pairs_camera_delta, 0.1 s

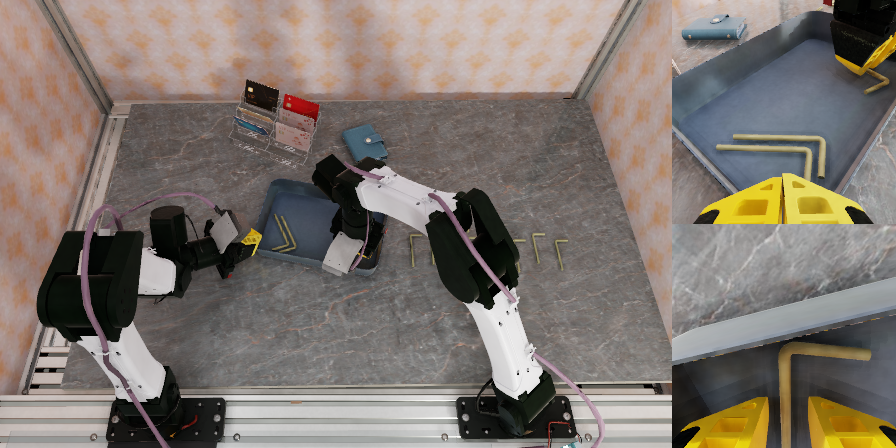R 42 50 1052, 1 51 86, -90 -38 23, 21. L -162 29 1019, 80 -24 55, 49 78 -38, 0. Camera 952, 0 -50 -87

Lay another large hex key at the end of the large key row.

R: position x=-1 y=+3 z=+1 rotation rx=+0.3 ry=-0.4 rz=-0.4 grip=+1 | L: position x=-4 y=+16 z=+12 rotation rx=-5.0 ry=-1.7 rz=-0.7
